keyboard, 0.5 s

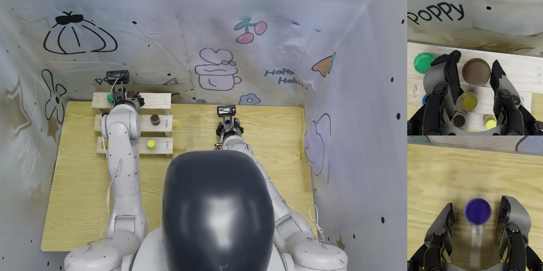R 100 1263 533, -7 64 76, 100 0 9, 55. L -250 1052 551, -8 65 75, 99 0 10, 35. Camera 1288, 0 93 36, 100 0 0

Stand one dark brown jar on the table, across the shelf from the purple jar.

R> a1 r6 s4 L> a6 r8 s10 x13
